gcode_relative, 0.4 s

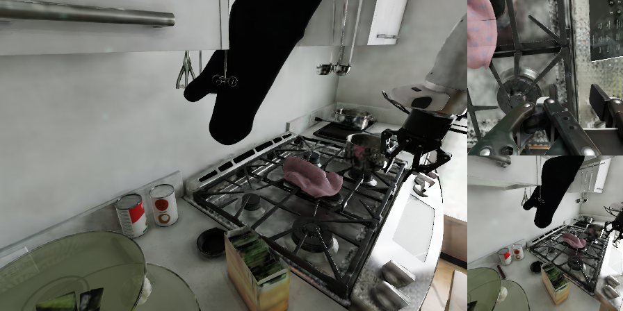R 350 -66 218, 17 -2 -98, -98 7 -18, 39. Camera 274 561 503, 65 -62 -43, -69 -72 -1

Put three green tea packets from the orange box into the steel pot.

G91 G1 X20.1 Y43.2 Z0.0 A0.1 B1.3 C-0.9 S39.1
